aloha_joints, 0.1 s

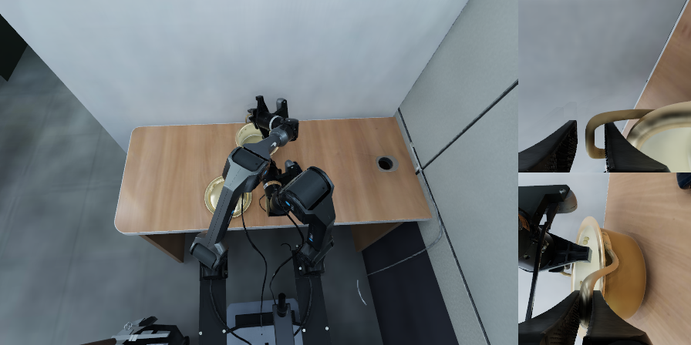R joints 38 100 -16 38 -61 80, 327 -30 88, 94 9 -32, -31 -9 -95, 11. L joints -37 132 -97 73 63 -11, 520 13 98, 69 54 -47, -49 -13 -86, 25. Camera -171 11 931, 47 -1 -88, -4 -100 -1
[-0.650, 2.312, -1.693, 1.267, 1.103, -0.195, 0.27, 0.665, 1.744, -0.285, 0.669, -1.070, 1.388, 0.12]

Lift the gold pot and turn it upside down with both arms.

[-0.644, 2.321, -1.702, 1.267, 1.087, -0.200, 0.26, 0.665, 1.744, -0.285, 0.669, -1.070, 1.388, 0.00]
